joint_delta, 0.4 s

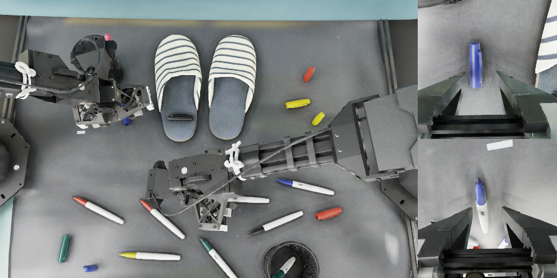R joints 6 38 -10 4 87 8, -55 -63 18, -2 -44 -90, 100 -6 1, 32. L joints 16 5 42 14 38 -99, 117 169 26, 17 -8 -98, 25 -96 12, 32. Camera -159 -21 784, 28 1 -96, 2 -100 -1

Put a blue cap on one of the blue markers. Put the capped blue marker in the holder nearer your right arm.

R505501514502483496501 L505518508505481493501
